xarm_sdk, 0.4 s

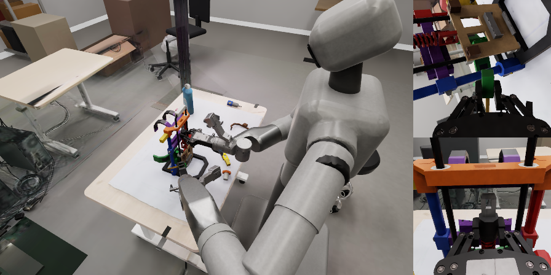R 482 30 203, 100 5 -1, 5 -100 0, 22. L 442 137 124, 58 -67 -47, -34 33 -88, 14. Camera 95 614 844, 32 -65 -69, -90 -44 0
right.set_servo_cartesian([482.2, 30.1, 203.5, -157.2, -89.4, -19.7])
right.set_gripper_position(263)
left.set_servo_cartesian([442.1, 136.8, 124.2, -118.0, -2.0, -138.1])
left.set_gripper_position(166)

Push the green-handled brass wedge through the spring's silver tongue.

right.set_servo_cartesian([482.4, 32.4, 205.3, -141.3, -89.7, -35.7])
right.set_gripper_position(0)
left.set_servo_cartesian([442.1, 136.9, 124.1, -118.1, -1.9, -138.1])
left.set_gripper_position(0)
